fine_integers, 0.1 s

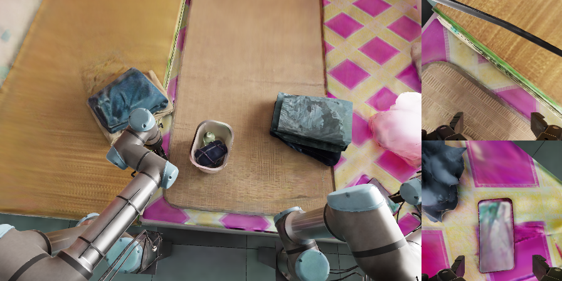R 303 -736 121, 2 -2 -100, -63 78 -3, 87. L 405 265 179, 0 0 -100, 81 58 0, 87. Camera 70 29 1253, 34 2 -94, 6 -100 0
30302,-73646,12138,-10440,29516,-362,8741,40539,26504,17860,-14308,-27948,7,8744

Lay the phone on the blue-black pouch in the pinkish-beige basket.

29264,-74838,4952,-10449,29102,-1632,8760,40591,26435,17889,-14321,-27954,2,8760
